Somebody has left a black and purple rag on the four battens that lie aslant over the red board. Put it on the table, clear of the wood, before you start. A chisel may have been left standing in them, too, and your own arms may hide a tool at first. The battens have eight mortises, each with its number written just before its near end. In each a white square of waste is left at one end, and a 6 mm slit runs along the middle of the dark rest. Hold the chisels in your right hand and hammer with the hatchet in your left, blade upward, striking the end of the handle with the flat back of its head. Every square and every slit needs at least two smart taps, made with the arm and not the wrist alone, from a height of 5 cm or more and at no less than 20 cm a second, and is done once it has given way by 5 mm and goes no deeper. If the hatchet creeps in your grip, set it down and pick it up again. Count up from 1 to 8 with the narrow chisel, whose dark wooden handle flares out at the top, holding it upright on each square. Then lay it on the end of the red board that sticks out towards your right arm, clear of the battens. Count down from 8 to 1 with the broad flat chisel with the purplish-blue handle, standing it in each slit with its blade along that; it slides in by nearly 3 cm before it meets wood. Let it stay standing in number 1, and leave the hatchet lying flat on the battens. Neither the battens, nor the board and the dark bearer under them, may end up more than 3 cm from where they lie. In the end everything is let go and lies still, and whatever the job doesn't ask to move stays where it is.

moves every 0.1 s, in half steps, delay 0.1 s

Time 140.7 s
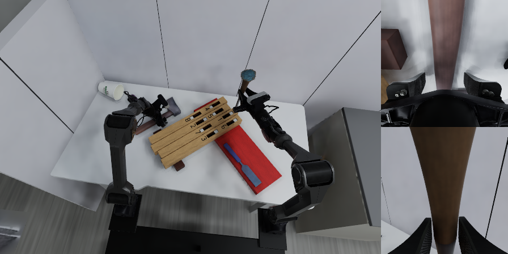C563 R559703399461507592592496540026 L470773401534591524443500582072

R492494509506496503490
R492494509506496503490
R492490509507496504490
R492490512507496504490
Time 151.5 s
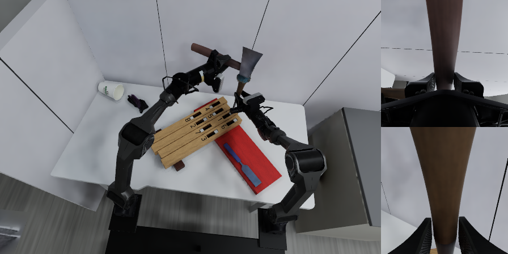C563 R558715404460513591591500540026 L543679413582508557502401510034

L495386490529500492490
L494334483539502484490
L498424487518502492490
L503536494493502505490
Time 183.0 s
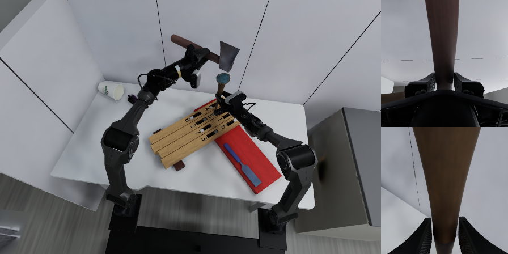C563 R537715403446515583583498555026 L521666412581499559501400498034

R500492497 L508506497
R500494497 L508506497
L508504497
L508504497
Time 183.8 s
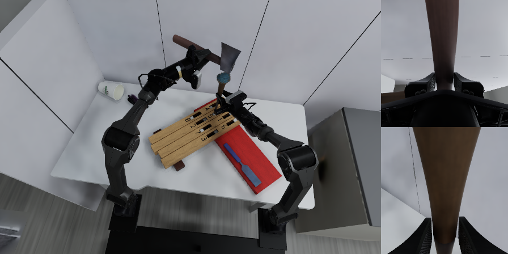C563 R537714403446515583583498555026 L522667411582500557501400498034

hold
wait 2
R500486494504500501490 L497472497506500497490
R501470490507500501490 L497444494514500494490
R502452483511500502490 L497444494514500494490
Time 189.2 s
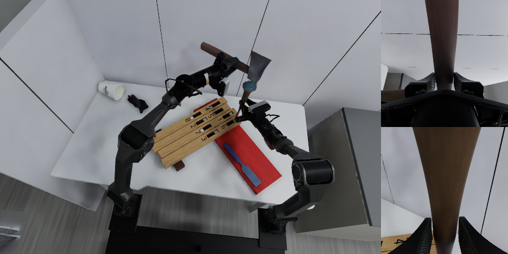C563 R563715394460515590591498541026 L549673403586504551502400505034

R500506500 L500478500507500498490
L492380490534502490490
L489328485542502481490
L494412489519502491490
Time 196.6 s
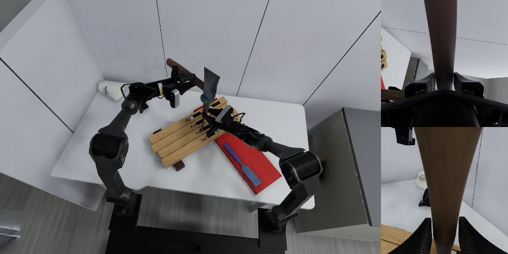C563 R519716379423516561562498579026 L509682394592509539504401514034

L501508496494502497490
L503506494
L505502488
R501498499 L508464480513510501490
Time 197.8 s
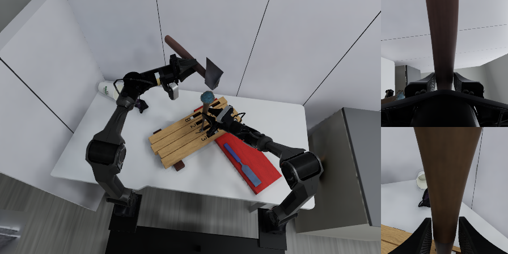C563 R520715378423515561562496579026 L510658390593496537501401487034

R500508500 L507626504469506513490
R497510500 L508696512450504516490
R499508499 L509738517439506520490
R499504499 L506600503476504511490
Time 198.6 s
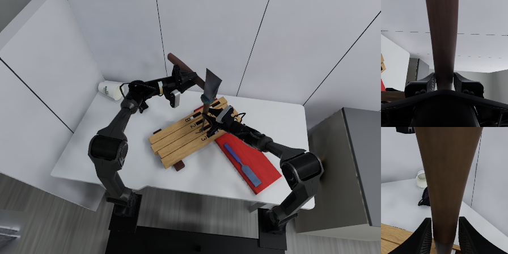C563 R520715378423516562562497578026 L510676392593507537506400504034

R497494497 L500438473521506498490
R497494497 L501478482508506500490
R497494497 L502496489504506501490
R499494499 L502496489503506503490
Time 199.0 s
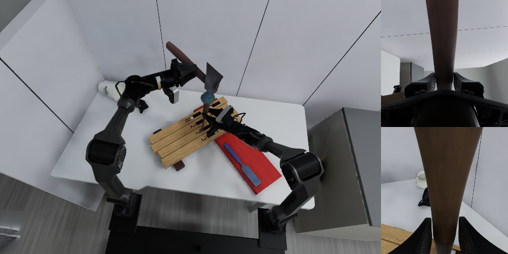C563 R520715378423516562562497578026 L510666390593501537504400493034

L502496489503506503490
L502496491
L501496493
L500496497
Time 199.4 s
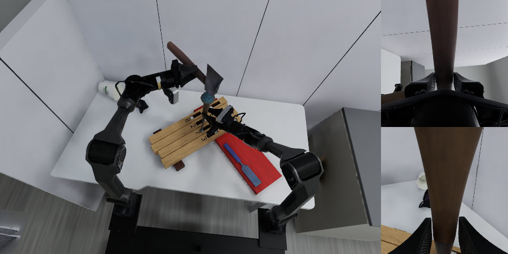C563 R520714378422515561562497579026 L510666389594501534504400492034

hold
hold
hold
R503484494501500501490 L497470497508498497490
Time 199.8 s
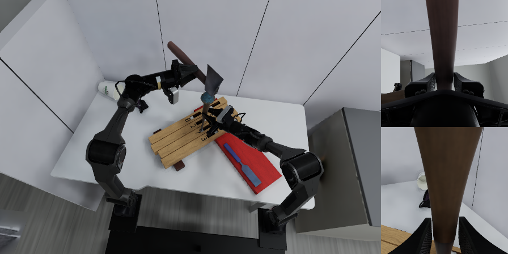C563 R520714378422515561562497579026 L511665389594501534504400491034

R505470488506500503490 L497438494518498495490
R506454484510500504490 L495438493518498495490
R509448481510500504490 L495450493515498495490
R492464506506504503490 L478470512507490495490
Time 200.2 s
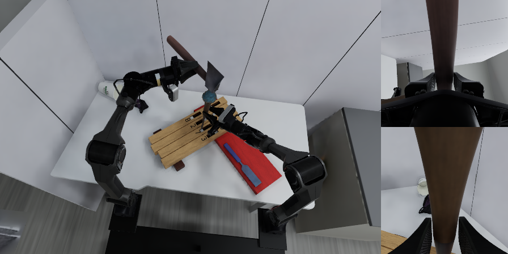C563 R520708377422511562562494579026 L510659388594498534503401485034

R473482532501506501490 L459482536504480496490
R452506573497512497490 L435494562498468496490
R442526602491518495490 L416502583497460494490
R448540599487520494490 L421508580494460495490
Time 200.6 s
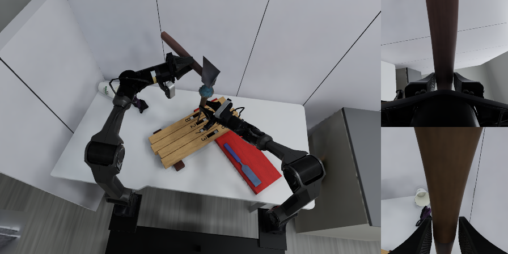C563 R515703382423507564563493577026 L505656392591496540503401483034

R458544584487518494490 L432514571493464496490
R477534552490510496490 L460516547494478497490
R490522526494506497490 L481518526496488499490
R498512511 L496514510
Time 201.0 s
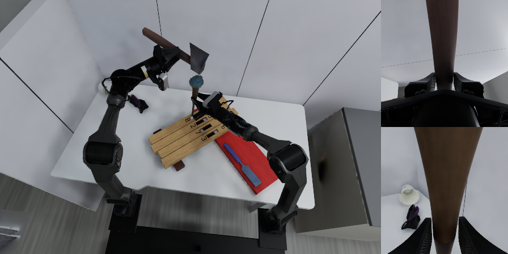C563 R508709394429512569569495572026 L494656403583495556503401486034

R499506507 L500510506
R499506507 L500508506
R499508507 L500508506
R499508504 L500506506
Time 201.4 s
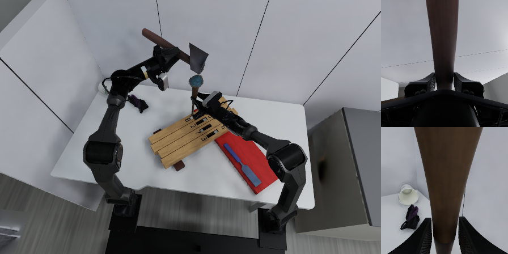C563 R508709394429512569569495572026 L494657403582495556503401486034

R500506503 L502506504
hold
hold
hold
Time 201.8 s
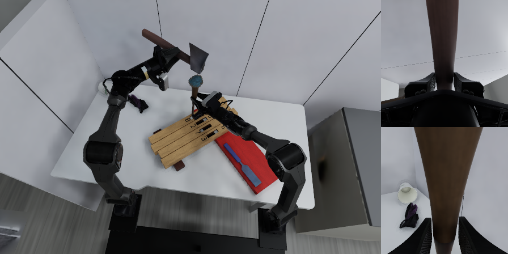C563 R508710395430514570570495571026 L494658404582495558504401486034

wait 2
R500496500 L499500501
R499494501 L497498503
R497504503 L496498504499498499490
R497516506499500499490 L494496503
R497522506 L493494505500496497490
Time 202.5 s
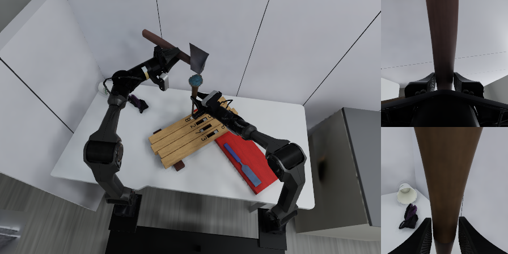C563 R508710395430514570570495571026 L494659404582495558504401487034

R497522506497500497490 L493492505
R497516506 L494494503
R499510504 L496496502
R500506503 L497552506485498502490
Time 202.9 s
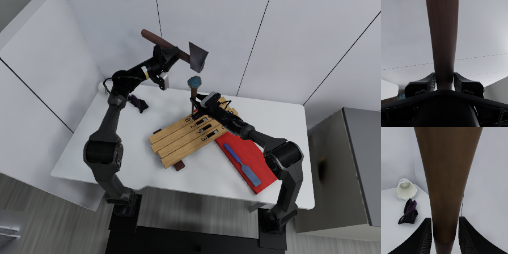C563 R507714396430516570570495571026 L493658405581495559503401487034

L499608513469500504490
L501668517455500505490
L504702520445502507490
R501500501 L502586507478500504490
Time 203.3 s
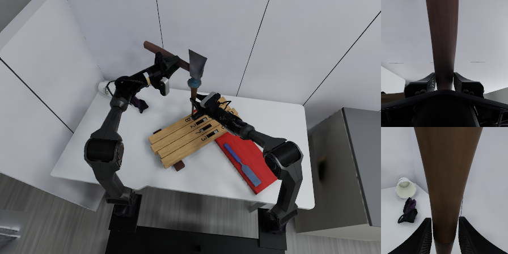C563 R507714396430516570570495571026 L493675406580506559504400504034

R500502503499500501490 L500452492513500501490
L499368480543502507490
R500498500 L499314472555502502490
L503404476528506499490
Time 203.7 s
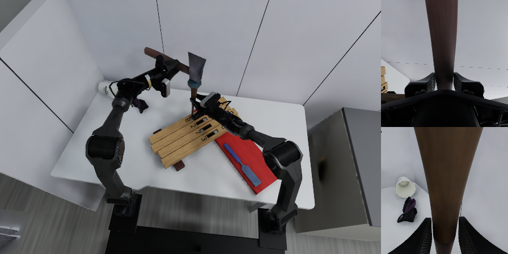C563 R507715397430517570570496571026 L493675408579506561504400504034

L504522484496506502490
L507646501462506506490
L505724515442506510490
L503604506475504507490
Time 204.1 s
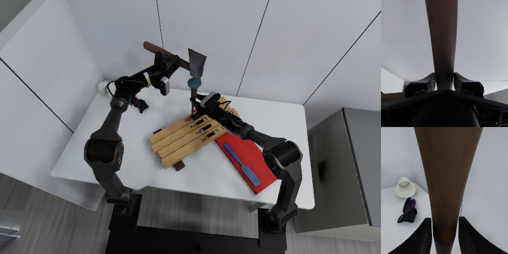C563 R507715397430516570570496571026 L493676407580505560503400505034

R500502500 L499452489514502502490
R499496499 L499360475550504510490
R500496500 L499306469561504504490
L503398473530506500490
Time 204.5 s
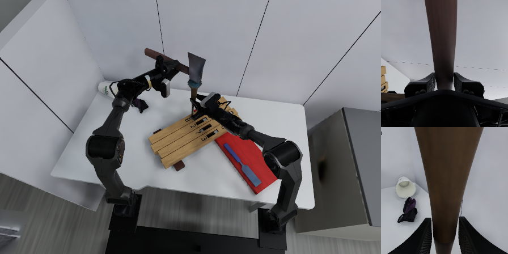C563 R507715397430517570570496571026 L493676408579506561504400505034

L505518483496506502490
L506644500462506506490
L506724517442506510490
R500494500 L503604508475504507490
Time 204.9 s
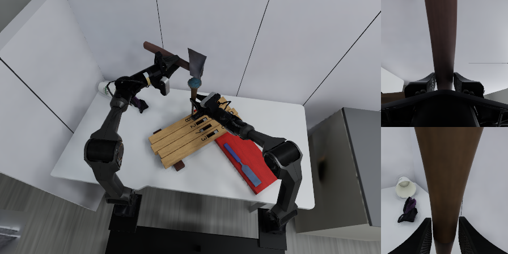C563 R507715397430517570570496571026 L493675407580505560502400505034

R501490499 L499452489514502502490
R500486497 L499388477542504511490
R500486497 L499362475546504506490
R500488497 L502388474533506500490
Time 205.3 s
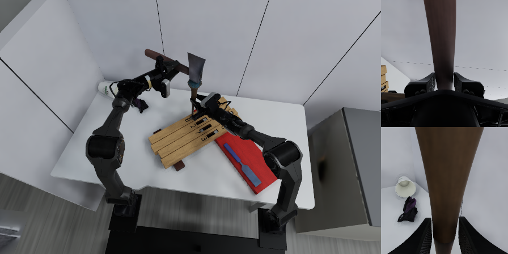C563 R508715397430517570570496571026 L493677408579507561503400507034

R500490500 L502430477521506500490
R500490500 L502470483510506501490
R499492499 L502488489504504501490
L501490490
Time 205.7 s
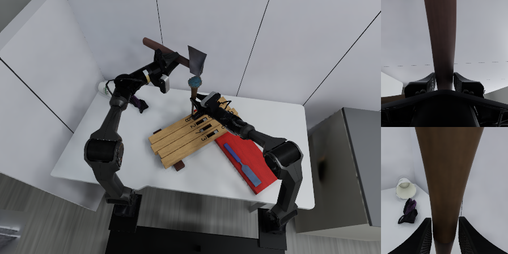C563 R508714397430516570570496571026 L493667407579500561503400497034

L501490490
R500504500 L501490490
R500504500 L501490493
L501490493
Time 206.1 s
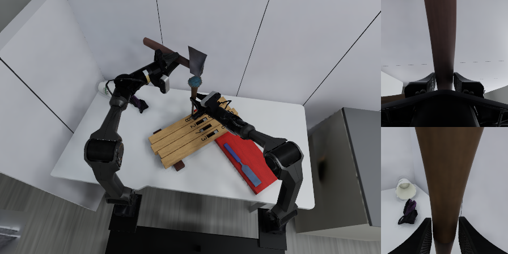C563 R508714396430516570570496571026 L493667406580500560503400496034

L500492497
L499494499
L500496500
hold
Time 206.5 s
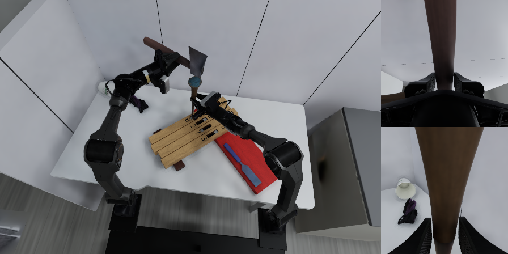C563 R508714396430516570570496571026 L494666405581500559503400495034

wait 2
R500504500 L500484500504500501490
R500504500 L501470499510498501490
R500504500 L501458499513498501490
R500504500 L500456500513498501490
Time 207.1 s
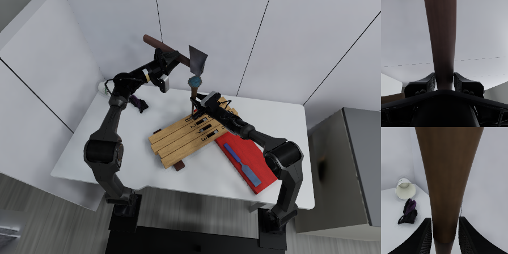C563 R508714396430516570570496571026 L494663405581498559504400492034

R499508501 L500532508493498502490
R499510501 L501610517470498503490
R499510501 L504692525449498505490
R499508501 L504742531437498507490
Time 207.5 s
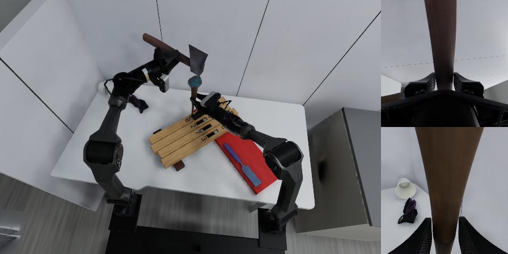C563 R508714397430516570570496571026 L494666405581500559504400495034

R499506501 L502614518471498506490
R499504501 L500466500510498501490
R497496500 L499398489537500507490
L501372484541500502490
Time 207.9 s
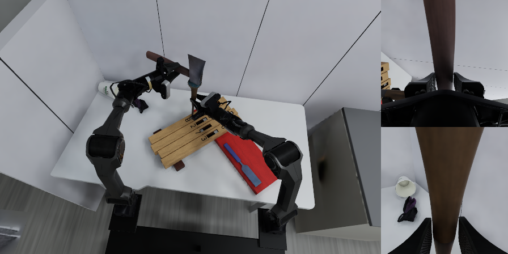C563 R508715397430517570570496571026 L493680408580509560504401509034

L501406484525502499490
L501456490511502499490
L503496497
L502516504
